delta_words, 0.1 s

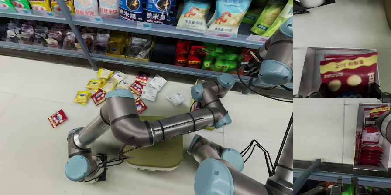R 476 572 432, 18 96 22, -97 14 20, 18. L 350 872 354, -2 100 -9, -98 0 20, 71. Camera 1003, -2 89 46, 100 2 0

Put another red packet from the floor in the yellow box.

R right 0 tipaway 0 open 1 L right 9 down 22 near 1 tipaway 0 close 21
